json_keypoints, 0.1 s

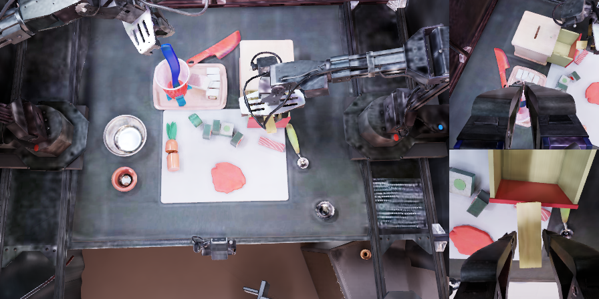R -7 -138 143, -5 -3 -100, 11 -99 3, 27. L 135 93 346, 21 -59 -78, -94 -33 0, 0. Camera -307 -7 1070, 24 -1 -97, -3 -100 1
{"right": {"points": [-0.6, -133.5, 262.5, -9.6, -114.6, 142.0, -4.3, -160.9, 143.4]}, "left": {"points": [109.7, 163.0, 440.5, 125.1, 89.4, 346.4, 144.0, 96.0, 346.5]}}

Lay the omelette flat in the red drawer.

{"right": {"points": [37.0, -132.6, 278.8, 23.1, -120.2, 159.2, 24.4, -152.7, 160.1]}, "left": {"points": [109.7, 163.0, 440.4, 125.1, 89.5, 346.2, 144.0, 96.1, 346.3]}}
